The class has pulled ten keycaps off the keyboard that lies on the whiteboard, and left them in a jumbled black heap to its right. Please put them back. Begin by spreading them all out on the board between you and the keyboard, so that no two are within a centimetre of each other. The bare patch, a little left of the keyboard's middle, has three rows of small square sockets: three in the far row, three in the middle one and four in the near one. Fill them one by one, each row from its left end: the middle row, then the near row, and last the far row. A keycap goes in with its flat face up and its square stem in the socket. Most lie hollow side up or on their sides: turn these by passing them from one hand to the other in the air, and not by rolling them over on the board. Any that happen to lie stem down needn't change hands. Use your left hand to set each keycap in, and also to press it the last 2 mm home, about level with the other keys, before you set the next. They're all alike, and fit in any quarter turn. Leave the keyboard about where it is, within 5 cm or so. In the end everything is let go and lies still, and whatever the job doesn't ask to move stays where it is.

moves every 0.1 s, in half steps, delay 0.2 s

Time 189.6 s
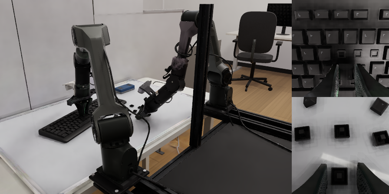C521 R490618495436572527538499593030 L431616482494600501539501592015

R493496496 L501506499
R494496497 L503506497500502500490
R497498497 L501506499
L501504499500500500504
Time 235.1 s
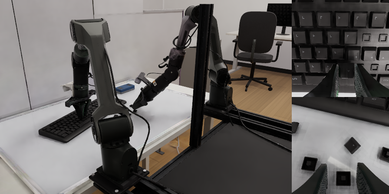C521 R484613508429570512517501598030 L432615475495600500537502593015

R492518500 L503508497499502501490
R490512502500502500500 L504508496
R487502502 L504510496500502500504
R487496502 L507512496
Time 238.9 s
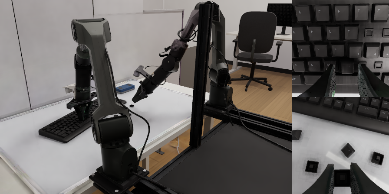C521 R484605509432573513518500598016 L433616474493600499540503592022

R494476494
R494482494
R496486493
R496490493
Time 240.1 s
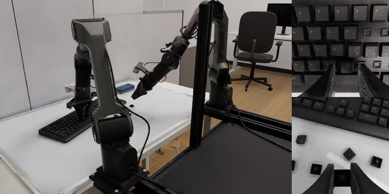C521 R483601508432572512518500598016 L433616474493600500540503592022

hold
hold
R500500500468532505500 L500500500500500500478
R500500500434566511500 L500500500500500500478
R500500500410592516500 L500500500500500500491
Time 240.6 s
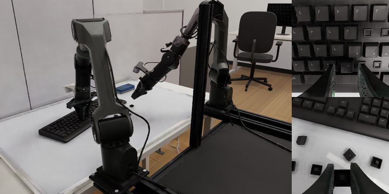C521 R483601508432572512519502598016 L433616474493600500540503592015

R500500500400602517500
R499500501400602517500
R499500501400604517500
R501500501431570511500
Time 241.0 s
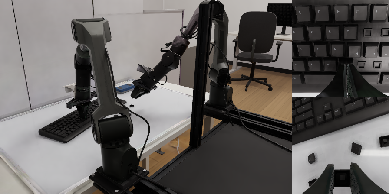C521 R485602508432572512559544568016 L433616474493600500540503592000

R501502501463538506500
R501502501487512502500
hold
hold
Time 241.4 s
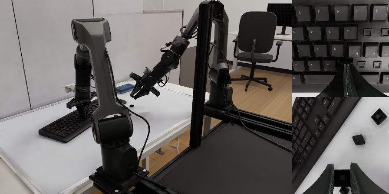C521 R485603507432572512573565522016 L433616474493600500540503592000

L497504503
L496506507
L497516500497498500500
L501528493493498499500
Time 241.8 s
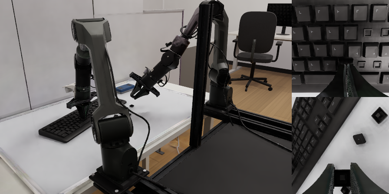C521 R485603506432572512573565521016 L433616474493600500540503592000

L504538487490498496500
L504540484490498496500
L504534484490498496500
L504532487491500497500
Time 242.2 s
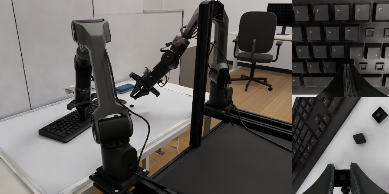C521 R485603506432572512573565521016 L433618473494600498540504592000

L504530487491500497500
L501514496496500499500
L497500503500500500500
L499502501
L499504501
L499504501
L499504501
L499504501
L499504501
L500504503
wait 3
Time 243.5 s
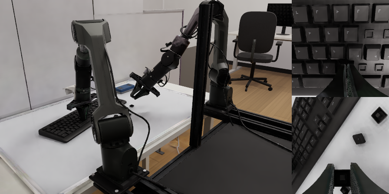C521 R485603506432572512573565521016 L433618474494600498540504592000

hold
R494492497486506497500 L500480500508502497527
R487486496472512495500 L503458500517506491527
R482478493460514495500 L510446504527508487519
R474470492456516496500 L514438508534510485500
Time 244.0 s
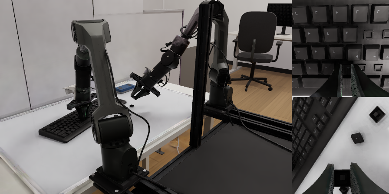C521 R486604506433574510574565518016 L433617474495600499540503591016

R474468492455514498500 L520438514539510485500
R476468490455512498500 L527442515539512485500
R476468490453512496500 L531446516539512485500
R474468489452510498500 L533446518539510485500
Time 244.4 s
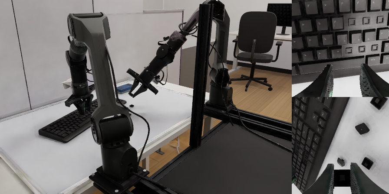C521 R484601505437577499577563497016 L436609476505599516544484588026

R473468488452508498500 L534448519539510485500
R474470486452508498500 L534448519539510485500
R474472486452506498500 L534450519538510487500
R476474488449506498500 L534450519539510488500
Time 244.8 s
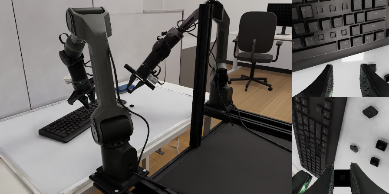C521 R481596503438576483578558476016 L442603479517592534546462580026

R474472486449506498500 L536450518539510488500
R474472486450504499500 L536448518541510487500
R474470486449502501500 L536448518539508485500
R473470488449502501500 L538448518539510485500
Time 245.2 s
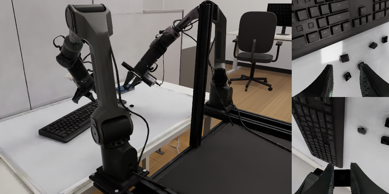C521 R478593501438571467578548459016 L449596483527582551545443568026

R472470486448500502500 L544448515538510484500
R473470485448498502500 L545448513538512484500
R473472485451498502500 L544450515538512484500
R474472486455498504500 L541454515534512485500
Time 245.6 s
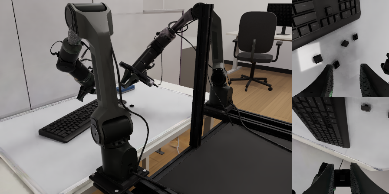C521 R475590499439561450578535447016 L454590488536567565542427553026

R477476489463498503500 L534462511528508488500
R479480488472498503500 L528474511520506491500
R479484488477498503500 L526486511514506494500
R479486488483500503500 L523492511511504494500
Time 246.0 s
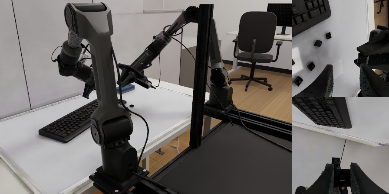C521 R472587496439549437578523442016 L459583491543553573539416538026

R479488488483500503500 L524494510508504494500
R479488488486500503500 L528494508508506494500
R480488486485498504500 L530494509508506494500
R481488488486498503500 L528496508508506494500
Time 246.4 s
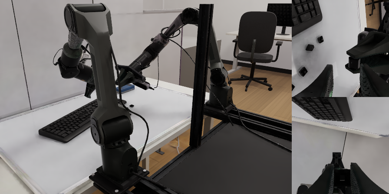C521 R470586495440544434578518441016 L460582494544548576537413534026

R486488489489498503500 L524496504504506496500
R489488492492500503500 L518496498503504497500
R490488493494500503500 L517496497
R490488493494500503500 L514496497
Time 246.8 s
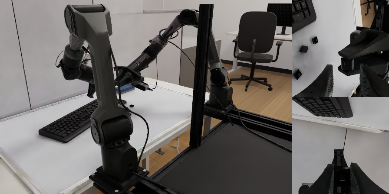C521 R469586494440541432579516440016 L462582495545546577536412531026

R491490492494500503500 L514496497
R493492493 L511496497
R496494496 L508496497
R497496497 L504494499
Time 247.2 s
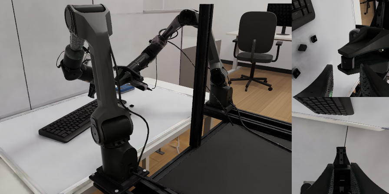C521 R468585494439539431578516440016 L464582495546545576536412530026

L501496499
L500496500
L500496500
L500496500
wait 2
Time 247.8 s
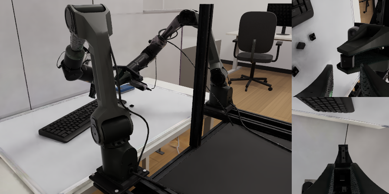C521 R468585493439538431578515440016 L464582495547545576536411530026

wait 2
L504504507499502499500
L507506513499504499500
L507508515
L505510518499504499500
L503512520499504499500
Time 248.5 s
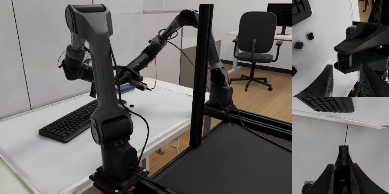C521 R468585493439538431578515440016 L466582496548544576536411529026

L503512520
L503510517499504499500
L499508513
L496506510
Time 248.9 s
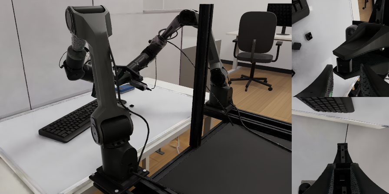C521 R468585493439538431578515440016 L467583498550544574536411529026

L497506506
L499508504
L499508504
L497506503
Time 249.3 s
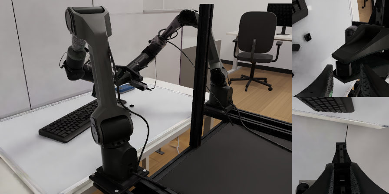C521 R468585493439538431578515440016 L467583499551544574536411528026

hold
hold
hold
hold
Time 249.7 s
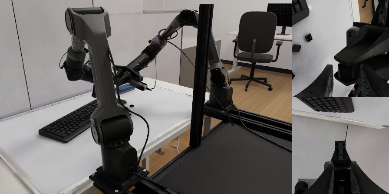C521 R468585493439538431578515440016 L467584499551544574536411528026

L500500500500500500482
L500500500500500500482
L500500500500500500491
L500500500500500500495
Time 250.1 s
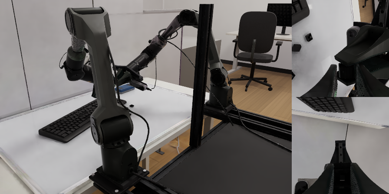C521 R468585493439538431578515440016 L467584499551544574536411529016

L500500500500500500494
L500500500500500500494
L500500500500500500504
hold
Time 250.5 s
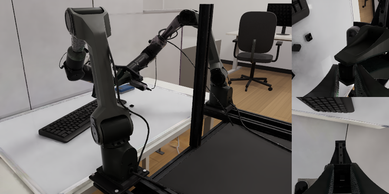C521 R468585493439538431578515440016 L467584499551544574536411529015

hold
hold
R500500500500500500514 L500500500500500500490
R500500500500500500508 L500500500500500500504
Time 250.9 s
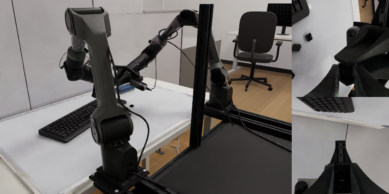C521 R468585493439538431578515440016 L467584499551544574536411529015

hold
hold
hold
hold
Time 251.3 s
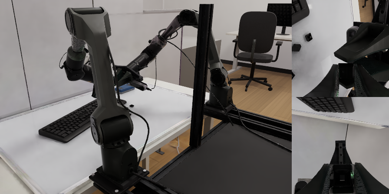C521 R468585493439538431578515440024 L467584499551544574536411529015

hold
R507496510 L494494492
R513492515 L488490483
R519490518 L486488480
R520490519 L486486480
R521494515 L488484480
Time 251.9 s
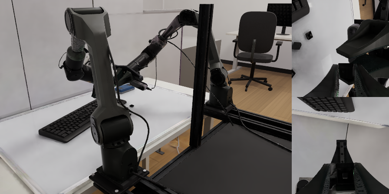C521 R468584494439538431578515439024 L467584498552545573536411529015

R521496512 L491486480
R521496512 L491486480
R521496512 L491488480
R520498508 L494490483
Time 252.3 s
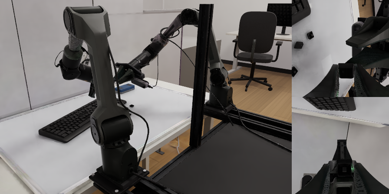C521 R470582497438538431578516439024 L465582496552544573536411528015

R516500504 L497494486
R511502500 L498496490
R511502500 L500496492
R511502500 L500496494
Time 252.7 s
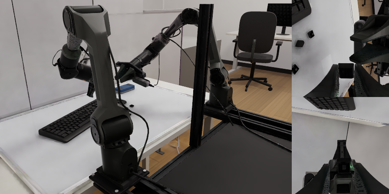C521 R471582498438538431578516439024 L464581495552544573536411528015

R511502500 L500496494
R508502500 L500496494
R506502500 L500498497
hold
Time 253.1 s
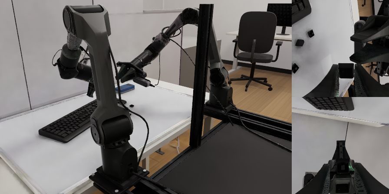C521 R472582498439538431578516440024 L464581494552544573536411528015

hold
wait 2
R500500500500500500506 L483502486490496504500
R500500500500500500506 L467504474480492509500
R500500500529482534500 L454518472469488515500
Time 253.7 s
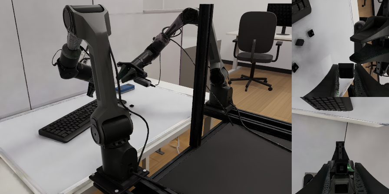C521 R472582498439538430578515440025 L464581493551545573536411529015

R500500500558466564500 L447530482465484519500
R500500500581452589500 L445536494464482520500
R499500501588448599500 L445538497464482523500
R497500500591448602500 L446540501464484523500
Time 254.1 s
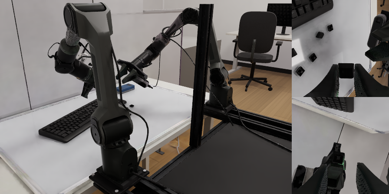C521 R472583498439538430579540453029 L458584488545559567539419545015

R497498500589448603500 L451542502462484522500
R500510497576464565500 L451544502464484520500
R504522496564484529500 L451548502462484522500
R504532496555502503500 L449548504462484522500
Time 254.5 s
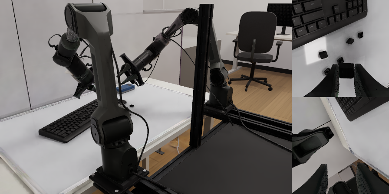C521 R471584500439538431549587505029 L450590485533576555543435563015

R506538491554506496500 L448548505462484522500
R506540494554506496500 L449546506465482522500
R506540497555504498500 L451546505464484520500
R506540497554504499500 L456546502464484520500
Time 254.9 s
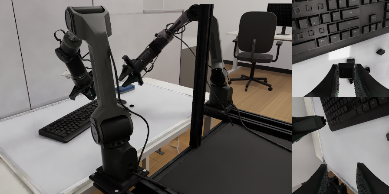C521 R472588500439554443543584533029 L443598483521590538543456579015

R504538499554504499500 L458546501462486519500
R504538499554502502500 L463548498462486519500
R504536499555502503500 L465550499462486519500
R504536501555500503500 L480546500469488517500
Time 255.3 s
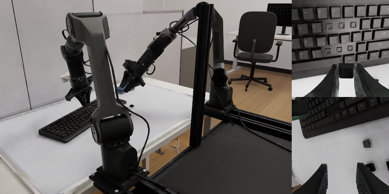C521 R474593500439569461545571555029 L435605481509598520539479590014

R504534501555498506500 L492540500473492516500
R503532503554496508500 L500530503485496510500
R503532503555496509500 L503520506493500507500
R501530504554496510500 L503514508
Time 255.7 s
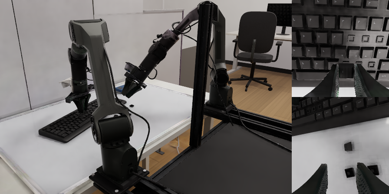C521 R476599499439577480543553573029 L432611478500600502534498594014

R501534504553494512500 L504514510
R501536504551492513500 L506516508500504503500
R499534501550490515500 L509520506
R496520501537494511500 L506518506
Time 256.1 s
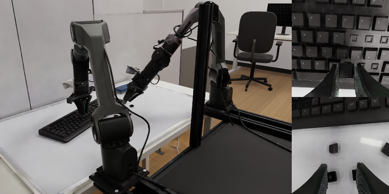C521 R477603499436577499537532587029 L433612478498600499533501594014

R494516503526496508500 L504516507
R493514504518496507500 L502514510
R494518506517498505500 L502514510501504504500
R494518503517498505500 L503514511
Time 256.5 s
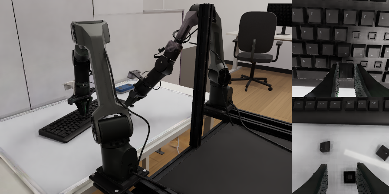C521 R478607499433574509532518593029 L434613477498600498534502594014

R496516501516498507500 L503514511
R496516501516496507500 L503514511
R496512501513496507500 L502514510
R493506502509498506500 L502514510
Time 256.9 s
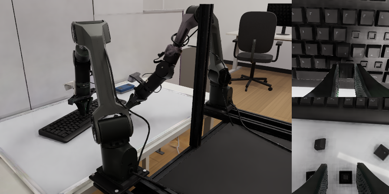C521 R478610499432573513531512594029 L434614477497600498535503594014

R493502502507500504500 L502512510
R493500502507500504500 L502512510
R493498502507500504500 L502510507
R493498502504500504500 L501506504
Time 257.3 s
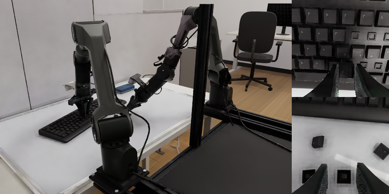C521 R478611499432572514530509595029 L434614477497600498535503594014

R493498502504500504500
R493498502
R494498500
R496498499
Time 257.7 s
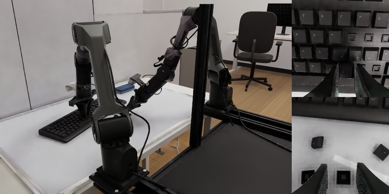C521 R478611499431571515530508595029 L434615478497600499536502593014

R496498499
R497498500
R497498500
hold
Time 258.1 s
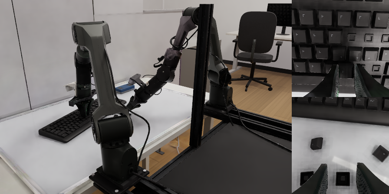C521 R478611499431570516530507595029 L434615478497600499536502593014

hold
hold
R497512500506502497500 L501502501
R497522500510504496500 L501504501
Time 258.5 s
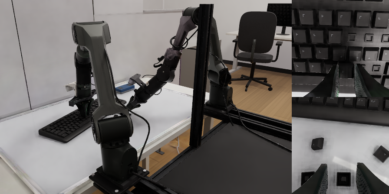C521 R477611499431570516529507595029 L434615478497600499536502593014

R499526501514504494500 L503506500
R501526504510504496500 L503504500499502501500
R501522504506504497500
R501520501 L500502500
